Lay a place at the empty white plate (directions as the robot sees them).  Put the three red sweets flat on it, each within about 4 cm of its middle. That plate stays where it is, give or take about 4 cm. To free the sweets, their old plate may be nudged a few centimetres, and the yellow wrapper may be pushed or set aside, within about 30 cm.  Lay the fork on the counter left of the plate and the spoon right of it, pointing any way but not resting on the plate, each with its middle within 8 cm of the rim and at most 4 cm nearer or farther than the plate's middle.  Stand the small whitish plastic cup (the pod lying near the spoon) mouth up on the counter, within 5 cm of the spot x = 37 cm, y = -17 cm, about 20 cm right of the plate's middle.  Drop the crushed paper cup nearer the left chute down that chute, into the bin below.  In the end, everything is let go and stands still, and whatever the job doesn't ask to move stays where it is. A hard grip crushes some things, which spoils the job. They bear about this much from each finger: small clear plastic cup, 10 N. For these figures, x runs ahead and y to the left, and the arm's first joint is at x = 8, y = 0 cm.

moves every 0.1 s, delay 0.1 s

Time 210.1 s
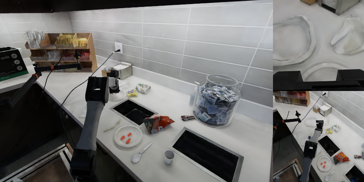C530 R452644480484559579598502518020

R506509506
R506510506
R506510506
R505509506
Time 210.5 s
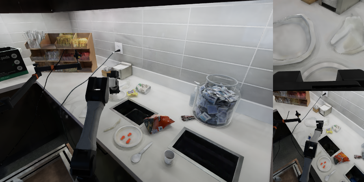C530 R452645481484558580598502518020

R505509503
R504508500
R504509498
R504509497
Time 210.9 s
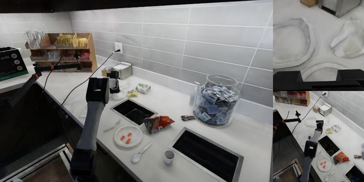C530 R453645483484556581598500519020

R503508497
R502508496
R502508496
R502508496
R502508496
R502507496
R499507499498500500500
R496507501499499500500
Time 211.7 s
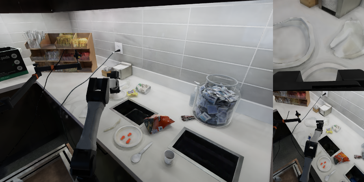C530 R453645483484555582598500519020

R494507503
R490507504500498500500
R487507505
R485507505500498500500
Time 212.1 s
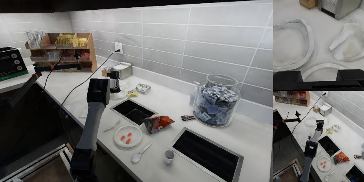C530 R453645485484554583598499519020

R484507506500497500500
R482507506500497500500
R480507506500497500500
R478507504500497500500
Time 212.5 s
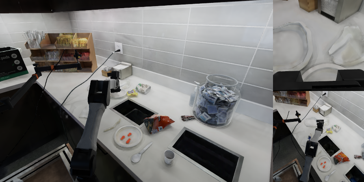C530 R453645489484552584598498519020

R479507501499497501500
R480507499498497501500
R481507498498497501500
R481507497497497501500
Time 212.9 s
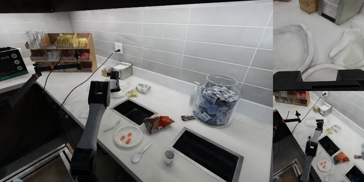C530 R453645490484550585598498520020

R481507497497497501500
R481507496497497501500
R483507495497498501500
R484508495497498501500
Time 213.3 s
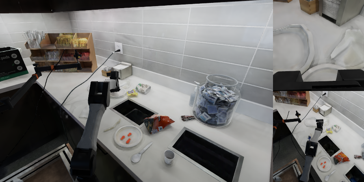C530 R452645491484550585598497520020

R486508495497498501500
R488508494497498501500
R490508494497498501500
R494507494497499501500
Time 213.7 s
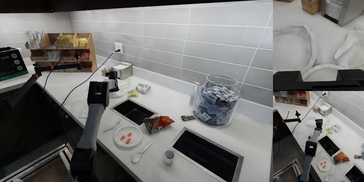C530 R450645491483550585598497521020

R496507494496499501500
R497507494496499501500
R497507494496499501500
R497493495499499501500
R497479496501499501500
R497461497504499501500
R497444497507499500500
R498429497509500500500
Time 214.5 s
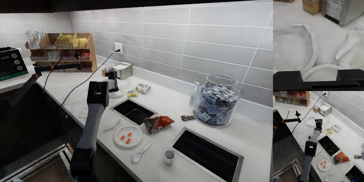C530 R449645491483550585598497521020

R500414499512500500500
R507397494515503500505
R515379490518506500505
R524379474516509500510
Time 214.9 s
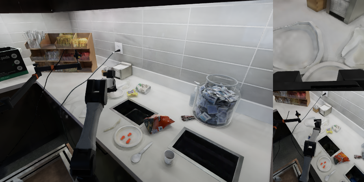C530 R446643486482554582597498523023

R530383463514513501507
R535399449510515501513
R539414444507517500508
R544427439504519500514
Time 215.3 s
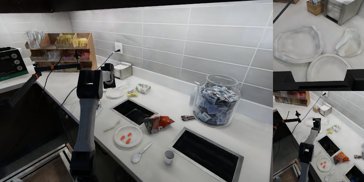C530 R448627470486556582599499517038

R545433437502520500508
R542438440501519500513
R539440444502518500506
R533446459505514500508
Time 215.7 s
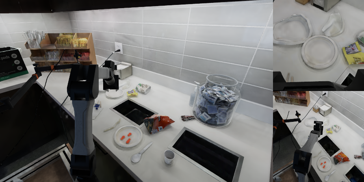C530 R456621449498565576600500503054

R528454471506512500500
R521458487508509499500
R516459495510507499500
R514456500512505498500
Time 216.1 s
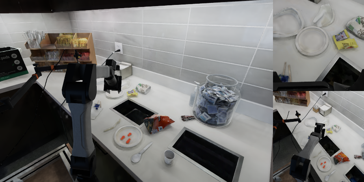C530 R460619439503570571600500496058

R514454502513505498500
R514452504514505498500
R514452504514505498500
R512454505514504498500
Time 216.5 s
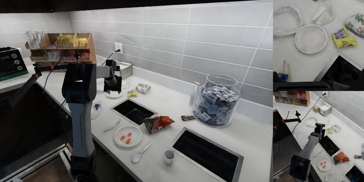C530 R461618438504571570600500494058

R509460505512503499500
R505471506509502499500
R501484507506500500500
R500493507504500500500
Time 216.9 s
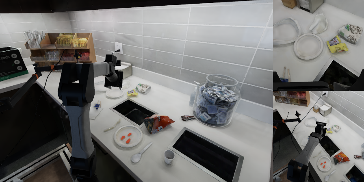C530 R464609438507565576600499491058

R499496505
R499497504
R499498502
hold
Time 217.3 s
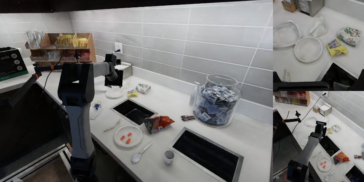C530 R464608440508562578600500490058

hold
hold
hold
hold
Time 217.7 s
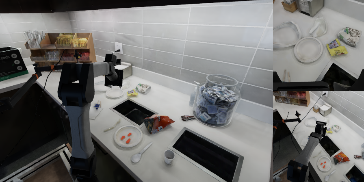C530 R464608440508562578600500490058

hold
hold
hold
hold
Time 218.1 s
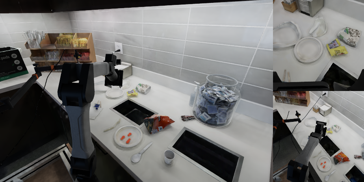C530 R464608440508562578600500490058

hold
hold
hold
hold
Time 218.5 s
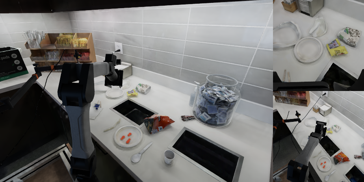C530 R464608440508562578600500490058

done
